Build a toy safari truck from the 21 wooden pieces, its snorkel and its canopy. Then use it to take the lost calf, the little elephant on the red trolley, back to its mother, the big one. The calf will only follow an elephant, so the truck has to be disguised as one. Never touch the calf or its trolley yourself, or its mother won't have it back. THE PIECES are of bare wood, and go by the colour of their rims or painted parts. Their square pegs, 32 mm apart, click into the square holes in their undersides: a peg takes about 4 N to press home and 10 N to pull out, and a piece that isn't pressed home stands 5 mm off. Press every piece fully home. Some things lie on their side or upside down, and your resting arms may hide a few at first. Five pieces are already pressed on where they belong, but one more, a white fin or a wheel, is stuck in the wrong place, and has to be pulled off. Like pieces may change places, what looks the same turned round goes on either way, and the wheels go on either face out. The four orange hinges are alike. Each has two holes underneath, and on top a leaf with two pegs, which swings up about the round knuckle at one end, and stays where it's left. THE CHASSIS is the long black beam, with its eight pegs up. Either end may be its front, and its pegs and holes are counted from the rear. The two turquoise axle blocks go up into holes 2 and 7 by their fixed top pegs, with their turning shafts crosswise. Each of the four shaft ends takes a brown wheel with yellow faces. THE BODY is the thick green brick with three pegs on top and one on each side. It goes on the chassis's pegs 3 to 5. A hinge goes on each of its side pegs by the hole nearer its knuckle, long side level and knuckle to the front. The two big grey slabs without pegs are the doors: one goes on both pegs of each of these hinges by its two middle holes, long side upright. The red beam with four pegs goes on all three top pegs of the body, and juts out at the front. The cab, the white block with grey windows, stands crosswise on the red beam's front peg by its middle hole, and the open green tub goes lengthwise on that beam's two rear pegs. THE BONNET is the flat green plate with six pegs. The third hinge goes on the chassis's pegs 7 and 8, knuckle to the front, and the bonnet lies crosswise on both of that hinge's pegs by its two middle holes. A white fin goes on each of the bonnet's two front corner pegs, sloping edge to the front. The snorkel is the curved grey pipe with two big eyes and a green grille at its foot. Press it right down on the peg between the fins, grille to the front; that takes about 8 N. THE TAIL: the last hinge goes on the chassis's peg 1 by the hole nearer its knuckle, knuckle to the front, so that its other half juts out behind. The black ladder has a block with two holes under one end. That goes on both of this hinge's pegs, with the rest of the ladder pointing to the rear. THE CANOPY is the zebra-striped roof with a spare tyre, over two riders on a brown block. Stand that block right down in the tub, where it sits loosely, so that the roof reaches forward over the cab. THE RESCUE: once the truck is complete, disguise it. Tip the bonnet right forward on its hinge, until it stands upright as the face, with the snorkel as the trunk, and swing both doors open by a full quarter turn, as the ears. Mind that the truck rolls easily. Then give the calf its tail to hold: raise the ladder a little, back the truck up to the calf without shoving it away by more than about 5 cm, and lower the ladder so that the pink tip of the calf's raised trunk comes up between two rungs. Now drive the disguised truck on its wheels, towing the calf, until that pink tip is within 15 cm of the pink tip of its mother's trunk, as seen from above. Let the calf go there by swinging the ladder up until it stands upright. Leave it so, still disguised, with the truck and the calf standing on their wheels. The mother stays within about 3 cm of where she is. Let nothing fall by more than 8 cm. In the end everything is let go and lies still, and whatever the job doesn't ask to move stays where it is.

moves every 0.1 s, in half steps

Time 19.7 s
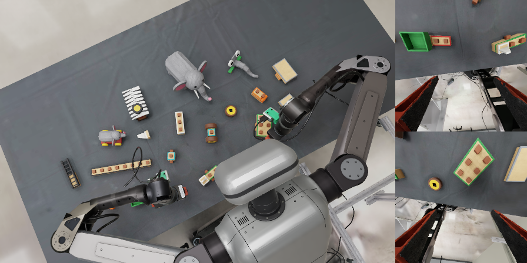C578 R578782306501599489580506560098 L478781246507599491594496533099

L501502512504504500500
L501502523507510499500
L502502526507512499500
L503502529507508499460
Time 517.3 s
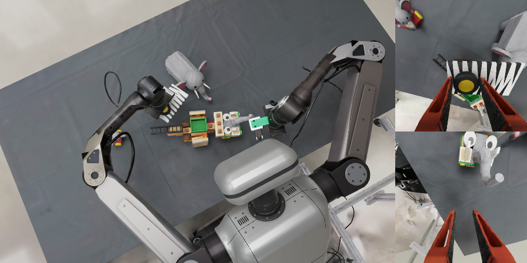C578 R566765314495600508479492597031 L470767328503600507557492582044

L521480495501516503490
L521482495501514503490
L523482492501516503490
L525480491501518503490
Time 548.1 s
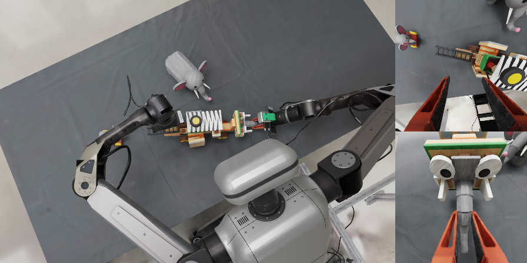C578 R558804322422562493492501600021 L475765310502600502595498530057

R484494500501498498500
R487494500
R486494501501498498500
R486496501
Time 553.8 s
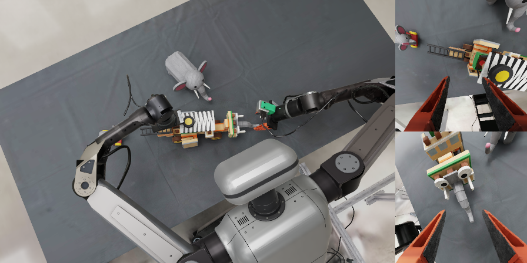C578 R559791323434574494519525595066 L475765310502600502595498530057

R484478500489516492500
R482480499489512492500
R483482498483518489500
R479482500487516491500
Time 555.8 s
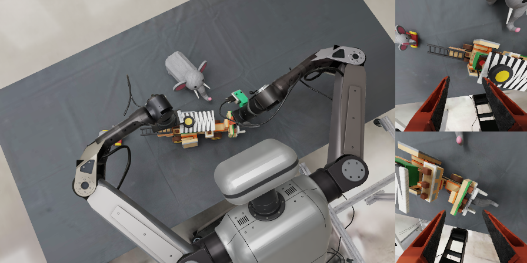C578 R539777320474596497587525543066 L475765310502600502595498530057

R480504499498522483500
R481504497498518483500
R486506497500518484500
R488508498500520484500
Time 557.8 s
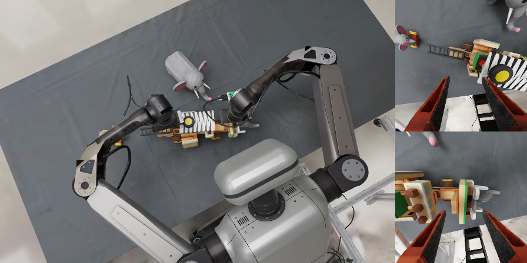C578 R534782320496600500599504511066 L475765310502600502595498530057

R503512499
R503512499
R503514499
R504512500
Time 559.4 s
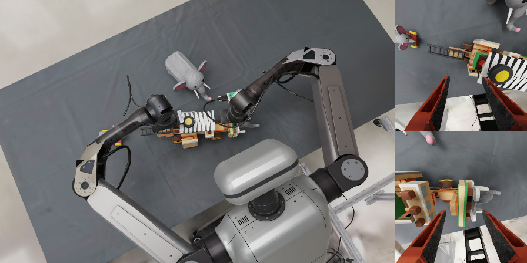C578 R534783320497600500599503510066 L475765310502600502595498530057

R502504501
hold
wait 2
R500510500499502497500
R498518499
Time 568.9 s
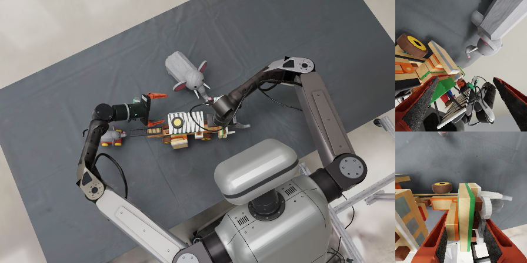C578 R523794319501600501600499508047 L470782333583551524514439578097

hold
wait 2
L512508504
L522514505498502499500
L520512504
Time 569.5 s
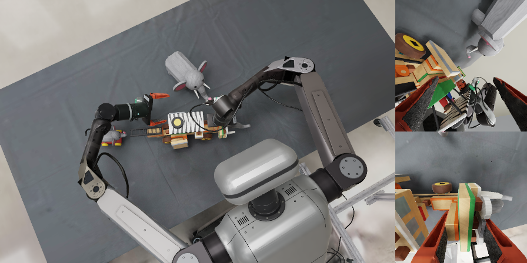C578 R523794319501600501600499508047 L472783333583550524515439578097

L520512504
L520512506
L523516508
L520512504
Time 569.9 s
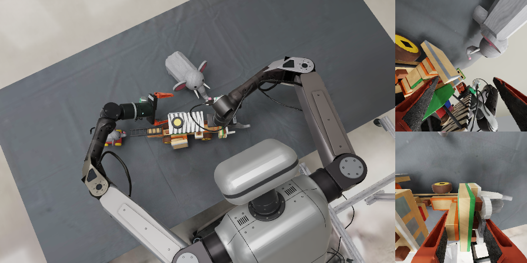C578 R523794319501600501600499508047 L475785334583551524514440579097

L513506514
L503502524
L504500531
L504498522
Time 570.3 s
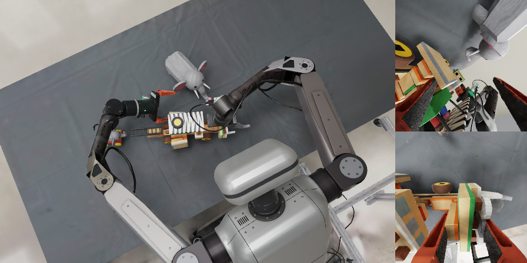C578 R523794319501600501600499508047 L477787337583551522515441579097

L509498525
L509498530
L512496536
L508494527
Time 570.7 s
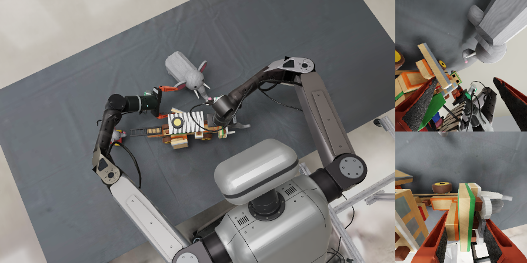C578 R523794319501600501600499508047 L479787342584550522515441579097

L512496525
L516498525
L521496529
L517496523
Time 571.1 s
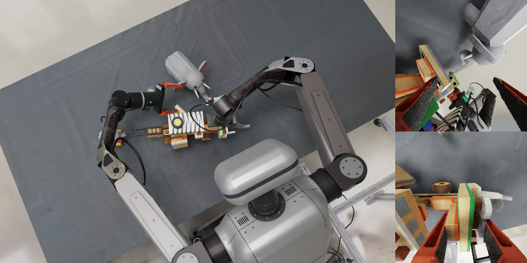C578 R523794319501600501600499508047 L482787345584551522515441579097

L517496518
L518496517
L522496519
L520496518
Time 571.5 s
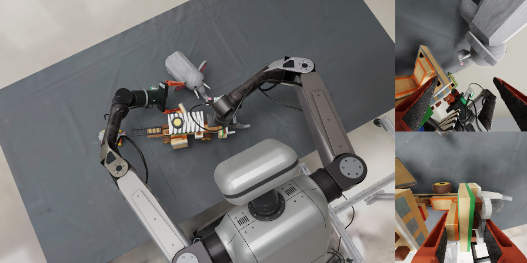C578 R523794319501600501600499508047 L485787347584550521515441579098

L521496516
L520496513
L517496514
L516496513
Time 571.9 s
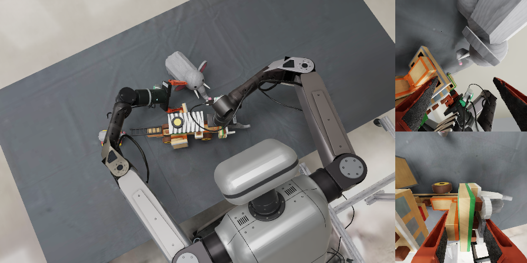C578 R523794319501600501600499508047 L488787347583551521516441579098

L511498513
L514498512
L517498511
L518496512
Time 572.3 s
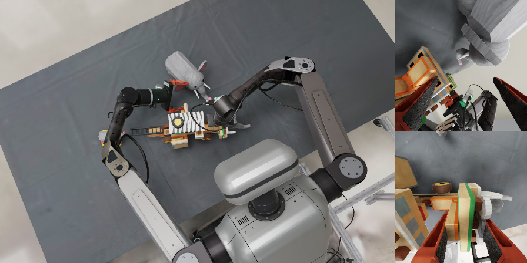C578 R524794319501600501600499508047 L489787347583551521516441579098

L514496512
L511496513
R496502500 L509496512
R496502500 L505496512
L503496511
L501496512
L499496511
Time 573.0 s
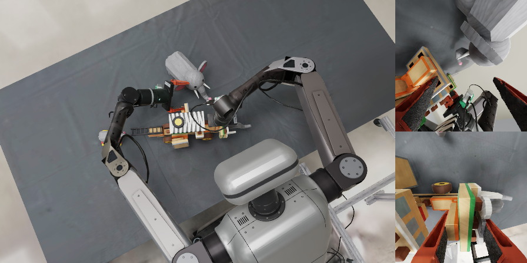C578 R524794319501600501600499508047 L490787347583552521516441579098

L500496509
L500496509
L498496508
L498496508
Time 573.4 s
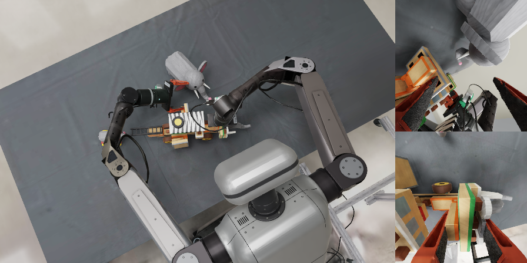C578 R524794319501600501600499508047 L490787347583551521516441579098

L496496507
L496498507
L494498508
L494498508
L494498508
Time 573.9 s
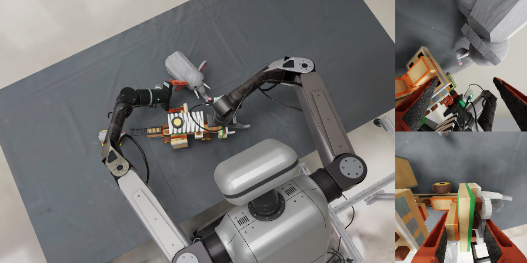C578 R523794319500600501600499508047 L489787347584551521516441579098

L492498507
L492498507
L492498507
L492498507
L492498507
L492498507
L494498506
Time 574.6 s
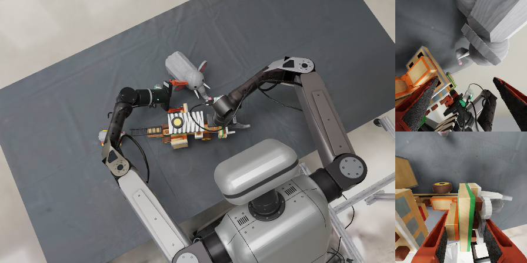C578 R523794319500600501600499508047 L489787347584550521516441579098

L496498507
L496498507
L496498507
L494498506
L494498506
L496496507
L497496505
L497496505
L497496505
L505498507
L511498508
L514496508
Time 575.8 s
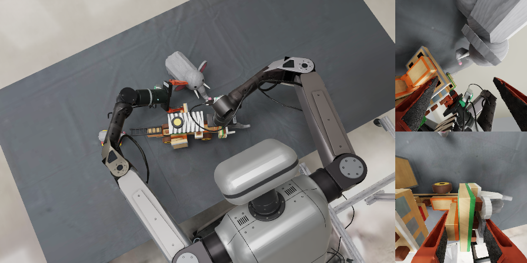C578 R523794319500600501600499508047 L489787347584550522515441579098

L516496509
L519498510
L523498512
L521498511
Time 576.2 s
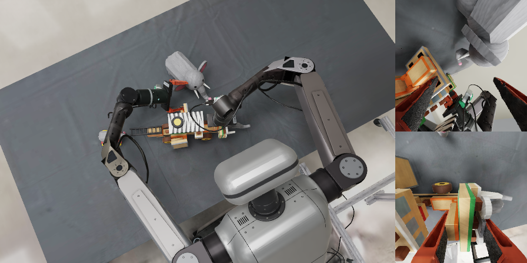C578 R523794319500600501600499508047 L489787347583551522515441580098

L524498511
L528498511
L528498511
L527498512
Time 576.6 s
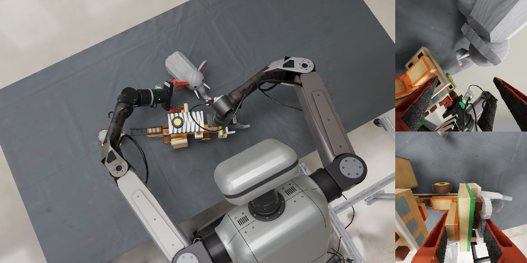C578 R523794319500600501600499508047 L489787347583552522516441579098

L526498511
L523498512
L519498510
L519498510
L518498509
L518498509
L516498509
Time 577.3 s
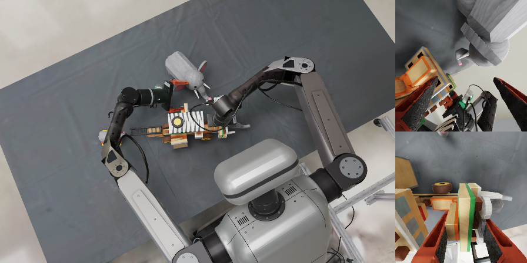C578 R523794319500600501600499508047 L489787347583552522516441579098

L514498508
L511498508
L510498507
L510498507
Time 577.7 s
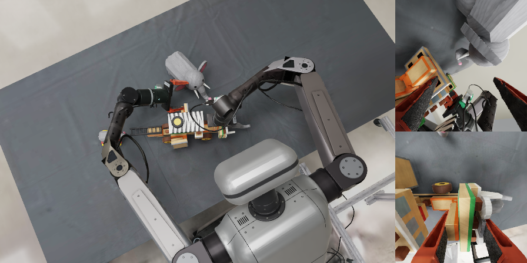C578 R523794319500600501600499508047 L489787347583551522516441579098

L507498508
L505498507
L503498506
L503498506
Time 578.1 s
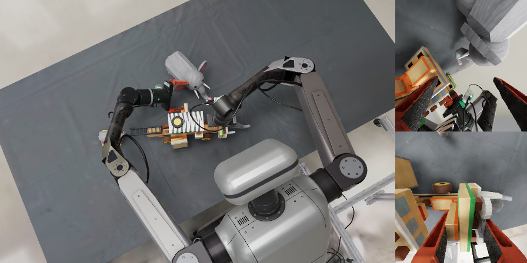C578 R523794319500600501600499508047 L489787347583551521516441579098

L501498507
L501498507
L501498507
L501498507
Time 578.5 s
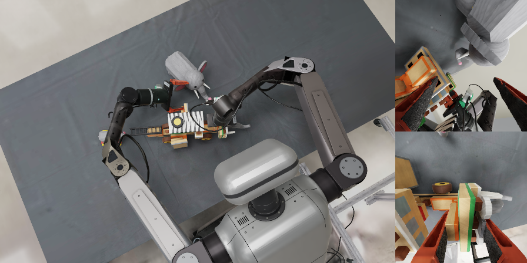C578 R523794319500600501600499508047 L489787347583551521516441579098

L501498507
L501498507
L501498507
L502498505
L502498505
L502498505
L502498505
L502498505
L502498505
L502498505
L492492502
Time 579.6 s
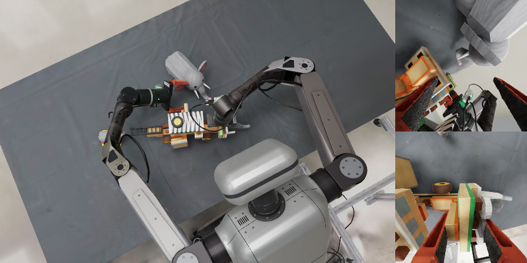C578 R523794319500600501600500508047 L489787348584551521516441579098

L481486501
L471482498
L474482497
L471480496
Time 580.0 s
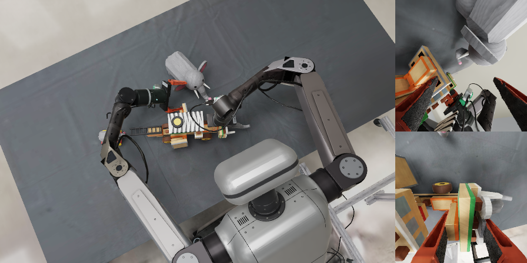C578 R523794319500600501600500508047 L487786347584551522515441579098

L466476491499496502500
L463472489499494502500
R504500497 L461474484497496501500
R504500497 L473492465492502498500
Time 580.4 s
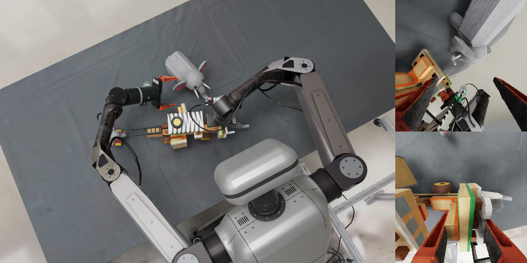C578 R523794319500600501600500508047 L479780349580552529511438578098

R504500497 L485502465490502497500
L488500464492504498500
L483500459492504498500
L482498458491502500500
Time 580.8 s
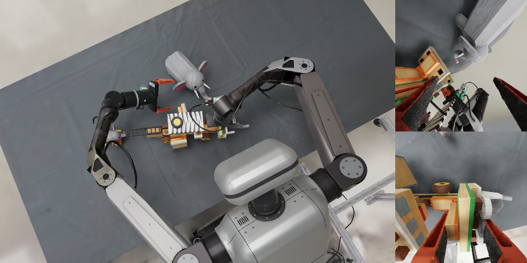C578 R523794319500600501600500508047 L476779346580552530509440580098

L479498459491502500500
L479498459492504498500
L480498457490504497500
L482498457489504499500
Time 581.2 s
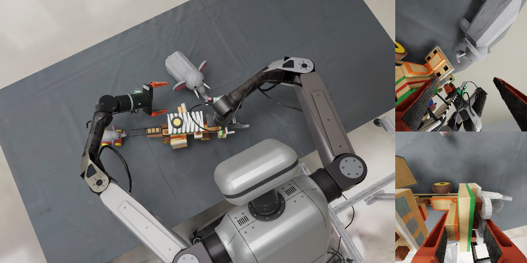C578 R523794319500600501600500508047 L472778343579552531507441581098

L486498458491504500500
L487498457490504497500
L486502454490504497500
L484502453490502497500
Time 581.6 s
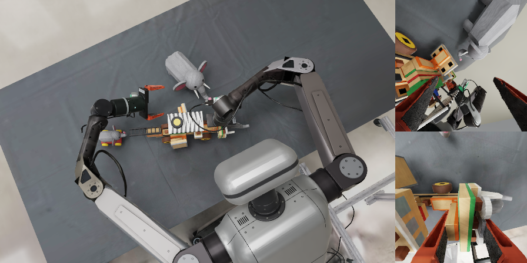C578 R523794319500600501600500508047 L468776338579552531505443582098

L485502451489502499500
L484500453489504499500
L484500453490504497500
L487502452490504497500
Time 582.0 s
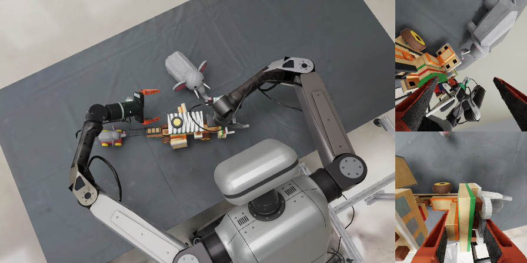C578 R523794319500600501600500508047 L464775334579553532503445584098

L489502453489504499500
L490502451488502498500
L491502450488502496500
L489506449488502496500
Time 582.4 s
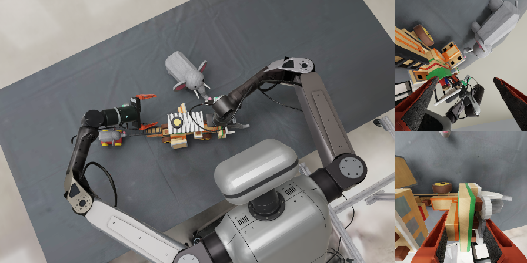C578 R523794319500600501600500508047 L462774330579553532500448585098

L491506450488502498500
L492506448488502498500
L492506448488502496500
L491506450488502496500
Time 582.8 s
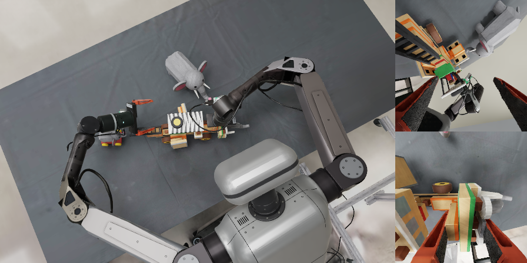C578 R523794319500600501600500508047 L459773324578553532497451587098

L492506451488502498500
L495508450488500498500
L496508448488500498500
L495510445487500495500
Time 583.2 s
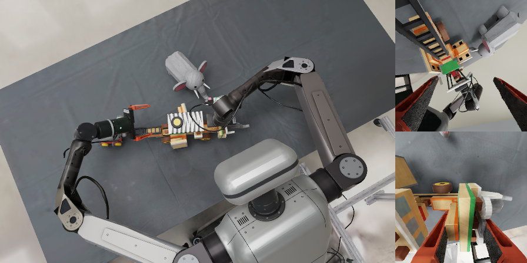C578 R523794319500600501600500508047 L457773318577554533493455589098

L495512445487500495500
L498512444486500497500
L500510445486502497500
L499510447487502495500
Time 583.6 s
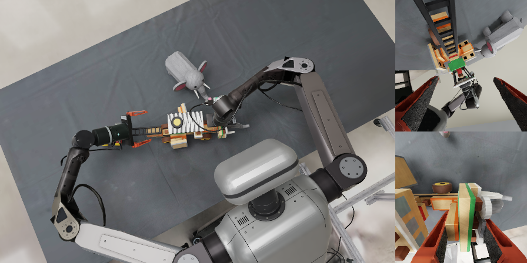C578 R523794319500600501600500508047 L455773313577554534489459591098

L498512449487502495500
L502514446486500497500
L507514445484500496500
L508514443485500494500
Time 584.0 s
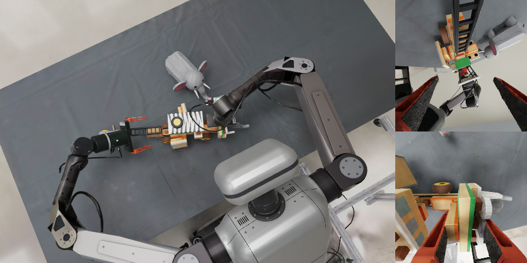C578 R523794319500600501600500508047 L455774307577554534484464592098

L507516445485500494500
L505516444482500495500
L506516446482500495500
L507514445484500496500
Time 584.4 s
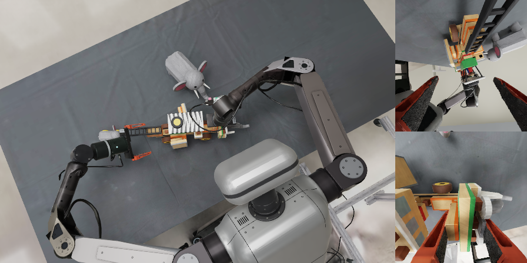C578 R523794319500600501600500508047 L455775301577554534479471593098

L514518449485500494500
L518520450483502493500
L522524451481502492500
L524522451481502492500
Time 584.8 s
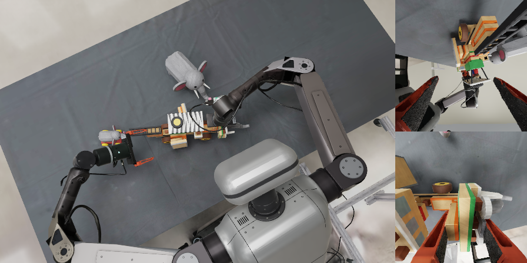C578 R523794319500600501600500508047 L457778296578554533474479594098

L524522451481502492500
L522520455480502494500
L527522462483504493500
L530522469485506494500
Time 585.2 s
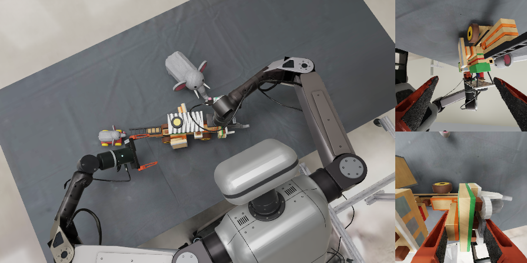C578 R523794319500600501600500508047 L460781293579553531471487595098

L534522471484506491500
L535520473486508492500
L532520474486508492500
L529518475488508493500
